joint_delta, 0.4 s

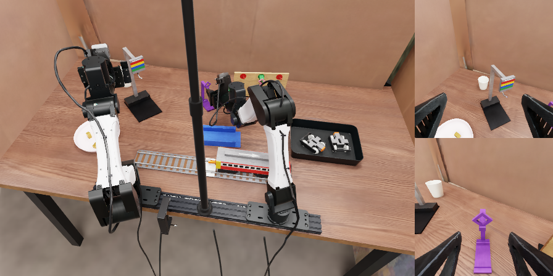R joints 28 120 57 50 -10 -2, 478 38 132, 77 62 -17, 63 -78 0, 55. L joints 24 34 50 -25 3 -1, 240 348 374, 92 36 -14, 37 -93 2, 89. Camera -472 -96 919, 65 11 -75, 17 -99 0

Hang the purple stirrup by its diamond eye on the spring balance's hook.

R512561588471503502499
